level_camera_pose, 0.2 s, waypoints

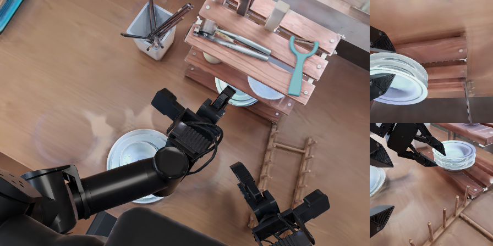R 133 1134 52, -33 70 63, 33 71 -62, 63. L 113 1201 264, 44 70 56, 43 -71 56, 35. Camera 1275, 0 99 16, 100 0 0
R533783263467570563533571438063 L528800316544570556543429556035

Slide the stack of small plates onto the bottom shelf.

R534784262467570563533571438063 L527801316543571555543430557000
